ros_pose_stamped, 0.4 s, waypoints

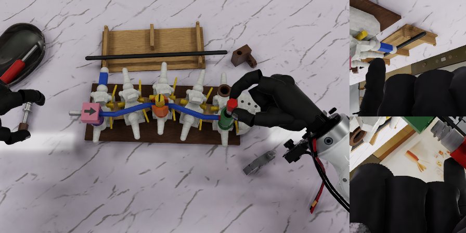R 377 -96 167, -12 99 -2, -99 -12 0, 14, tips -10 -132 204, -4 -147 195, -24 -125 103, -9 -127 94, 10 -120 89. L 373 286 124, -5 -52 -86, 92 -36 17, 48, tips -18 128 202, -9 183 195, -15 136 94, 0 135 82, 16 127 79. Camera 151 -2 700, 35 2 -93, 0 -100 -2
right_pose: {position: {x: 0.3773, y: -0.0959, z: 0.1669}, orientation: {x: -0.535, y: 0.470, z: 0.525, w: 0.465}}
right_gripper: {position: 0.0139}
right_thumb: {thumb_x: -0.0100, thumb_y: -0.1315, thumb_z: 0.2041}
right_index: {index_x: -0.0038, index_y: -0.1474, index_z: 0.1955}
right_middle: {middle_x: -0.0242, middle_y: -0.1249, middle_z: 0.1032}
right_ring: {ring_x: -0.0086, ring_y: -0.1269, ring_z: 0.0940}
right_little: {little_x: 0.0098, little_y: -0.1201, little_z: 0.0893}
left_pose: {position: {x: 0.3728, y: 0.2857, z: 0.1236}, orientation: {x: 0.808, y: 0.525, z: -0.166, w: 0.211}}
left_gripper: {position: 0.0480}
left_thumb: {thumb_x: -0.0183, thumb_y: 0.1282, thumb_z: 0.2016}
left_index: {index_x: -0.0085, index_y: 0.1826, index_z: 0.1950}
left_middle: {middle_x: -0.0148, middle_y: 0.1357, middle_z: 0.0939}
left_ring: {ring_x: 0.0003, ring_y: 0.1355, ring_z: 0.0824}
left_little: {little_x: 0.0159, little_y: 0.1265, little_z: 0.0794}

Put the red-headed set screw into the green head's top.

right_pose: {position: {x: 0.3757, y: -0.0964, z: 0.1556}, orientation: {x: -0.536, y: 0.468, z: 0.526, w: 0.466}}
right_gripper: {position: 0.0000}
right_thumb: {thumb_x: -0.0111, thumb_y: -0.1309, thumb_z: 0.2046}
right_index: {index_x: -0.0039, index_y: -0.1477, index_z: 0.1957}
left_pose: {position: {x: 0.3730, y: 0.2857, z: 0.1237}, orientation: {x: 0.808, y: 0.525, z: -0.166, w: 0.211}}
left_gripper: {position: 0.0499}
left_thumb: {thumb_x: -0.0169, thumb_y: 0.1288, thumb_z: 0.2014}
left_index: {index_x: -0.0078, index_y: 0.1815, index_z: 0.1946}
